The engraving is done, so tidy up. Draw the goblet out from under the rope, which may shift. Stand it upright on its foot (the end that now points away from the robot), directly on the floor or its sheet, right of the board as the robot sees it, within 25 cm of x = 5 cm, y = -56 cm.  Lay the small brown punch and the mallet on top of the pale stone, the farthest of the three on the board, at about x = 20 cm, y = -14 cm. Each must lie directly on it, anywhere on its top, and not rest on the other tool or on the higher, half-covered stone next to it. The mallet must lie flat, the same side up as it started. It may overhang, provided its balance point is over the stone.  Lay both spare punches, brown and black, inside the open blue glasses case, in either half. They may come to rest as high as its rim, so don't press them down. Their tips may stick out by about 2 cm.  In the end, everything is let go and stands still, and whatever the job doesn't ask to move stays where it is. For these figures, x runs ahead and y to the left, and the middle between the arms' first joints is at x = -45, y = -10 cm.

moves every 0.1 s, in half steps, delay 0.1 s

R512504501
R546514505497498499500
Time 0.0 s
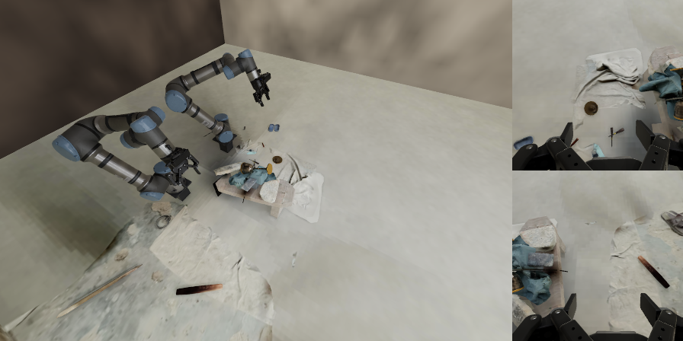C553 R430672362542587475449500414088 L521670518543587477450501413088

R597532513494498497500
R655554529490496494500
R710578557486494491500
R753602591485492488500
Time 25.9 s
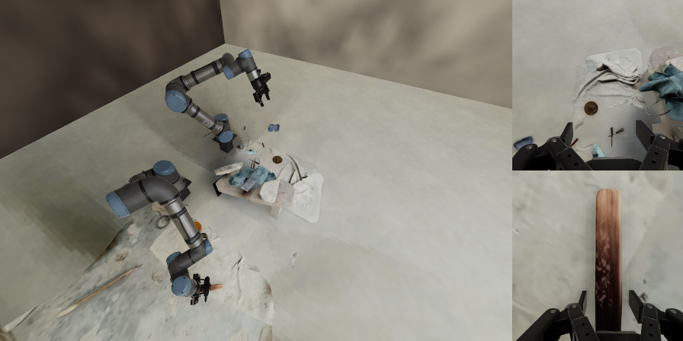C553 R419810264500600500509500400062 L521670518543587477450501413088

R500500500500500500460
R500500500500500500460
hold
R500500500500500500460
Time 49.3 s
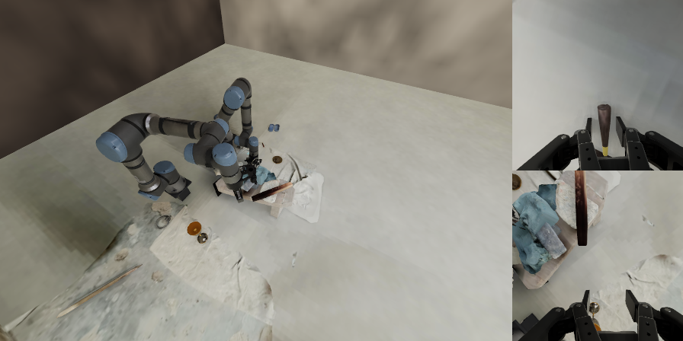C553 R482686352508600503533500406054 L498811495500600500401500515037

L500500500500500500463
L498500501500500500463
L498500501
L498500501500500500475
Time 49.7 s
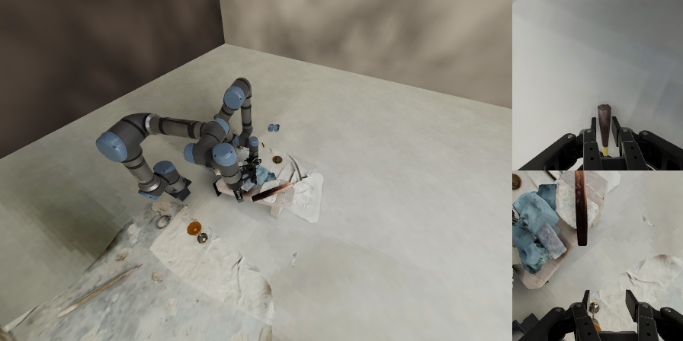C553 R482686352508600503533500406054 L498811495500600500401500515021

L498500501500500500485
L500500500500500500485
L500500500500500500485
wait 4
L502478504
L504454507
L512432532
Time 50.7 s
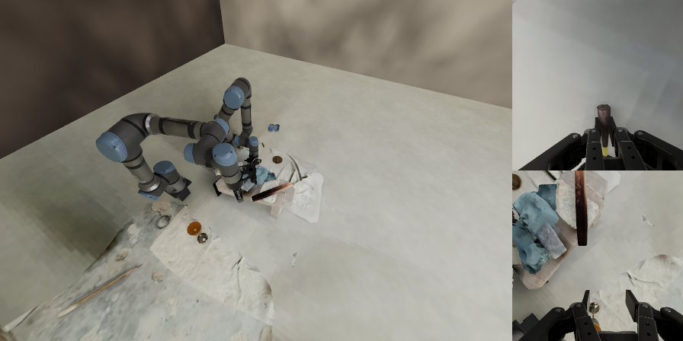C553 R482686352508600503533500406054 L498810495500600500401500515016

L521418557
L525422568
L526432572
L520452555
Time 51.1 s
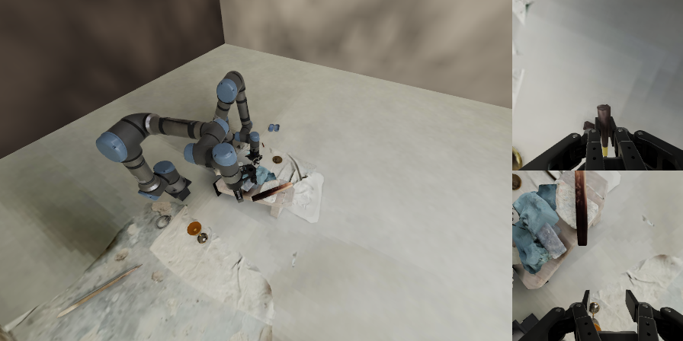C553 R482686352508600503533500406054 L501800501500600500401500515016

L512470536
L506484520
L501492511
L500498504
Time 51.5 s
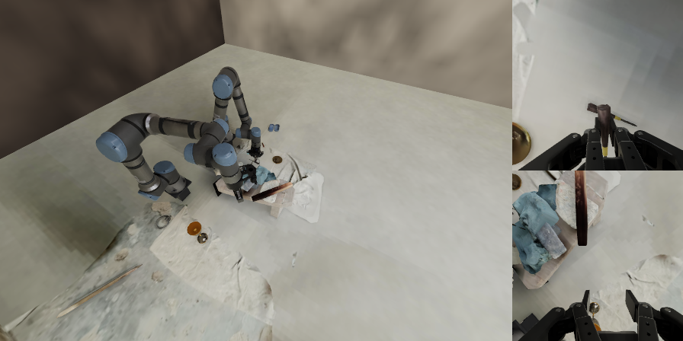C553 R482686352508600503533500406054 L502796505500600500401500515016

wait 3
L505500506
L525500518
L554502539500502500490
L590502568500504500490
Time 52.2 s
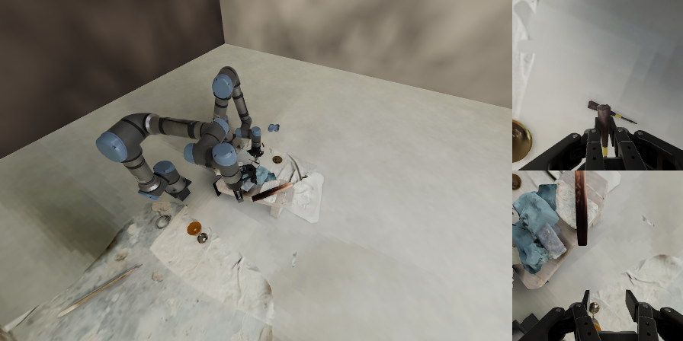C553 R482686352508600503533500406054 L504796507500600500401500515016

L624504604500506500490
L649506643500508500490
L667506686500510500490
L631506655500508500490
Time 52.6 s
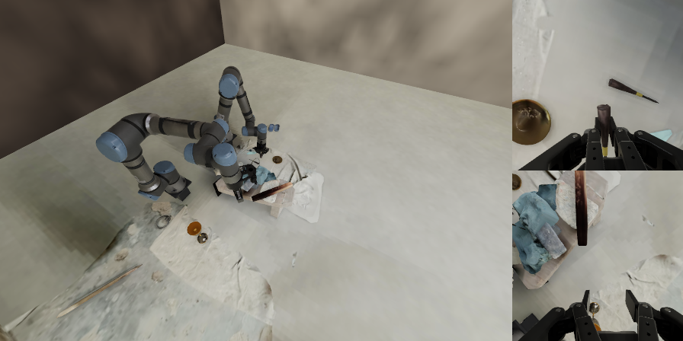C553 R482686352508600503533500406054 L517796518500600500401500517016

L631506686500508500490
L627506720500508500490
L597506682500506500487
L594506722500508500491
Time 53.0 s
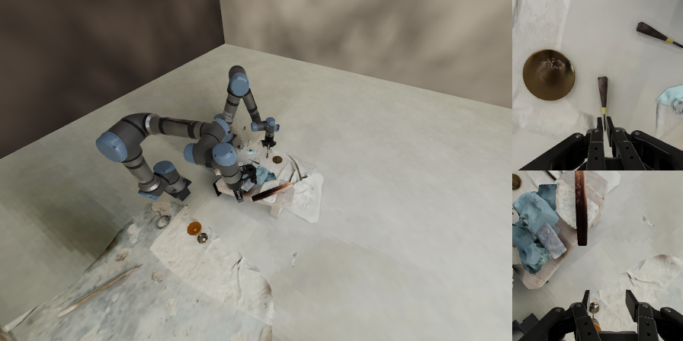C553 R482686352508600503533500406054 L534797540500600500402500520008

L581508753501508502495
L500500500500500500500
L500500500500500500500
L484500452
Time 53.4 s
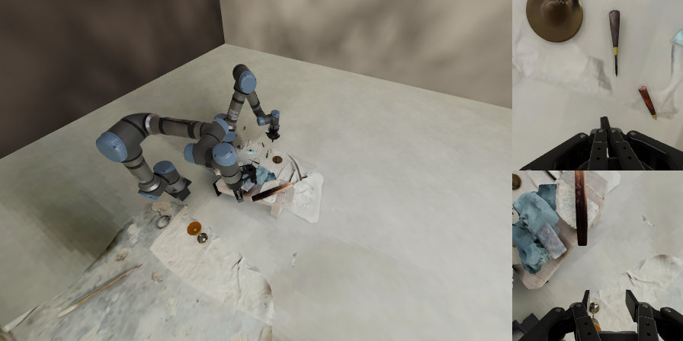C553 R482686352508600503533500406054 L543798560500600500403500523001

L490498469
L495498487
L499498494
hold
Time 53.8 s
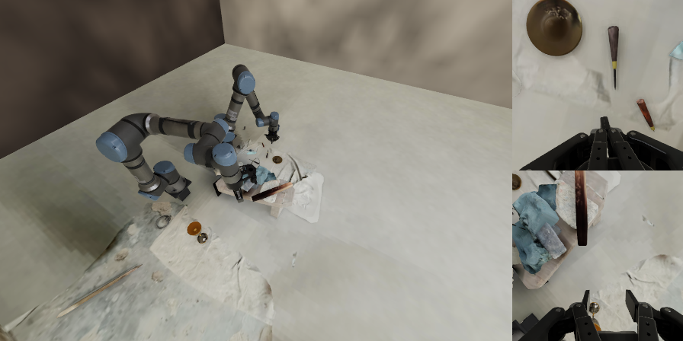C553 R482686352508600503533500406054 L541797556500600500402500522001

hold
hold
L496502488500500500537
L491504478500500500537
L486506469500500500537
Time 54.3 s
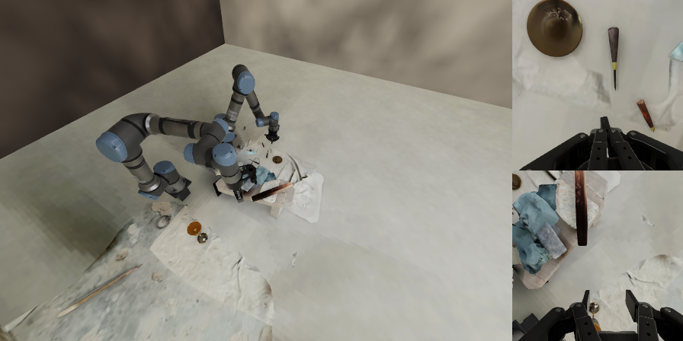C553 R482686352508600503533500406053 L541797555500600500402500522001

L482508462500498500537
L482508457500498500525
L483508464500498500511
L483508464
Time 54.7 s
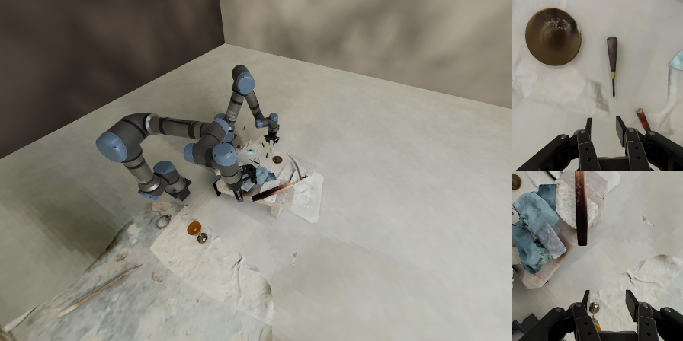C553 R482686352508600503533500406053 L539798551500600500402500522038

L483508464
L481510460
L480510458
L480512457
